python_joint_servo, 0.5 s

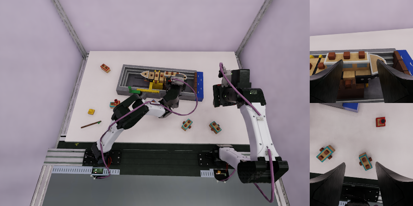R joints 1 63 69 -63 -4 -6, 241 -294 210, 55 8 -83, 15 -99 0, 54. L joints -56 131 77 66 -47 8, 433 -95 151, 98 -13 14, -14 -99 0, 60. Camera -168 6 935, 48 2 -88, 2 -100 -2
right.servo_j([0.018, 1.103, 1.208, -1.095, -0.071, -0.103])
right.gripper.move(0.054)
left.servo_j([-0.972, 2.283, 1.350, 1.150, -0.819, 0.146])
left.gripper.move(0.060)

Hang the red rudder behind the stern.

right.gripper.move(0.053)
left.servo_j([-0.976, 2.256, 1.333, 1.182, -0.860, 0.179])
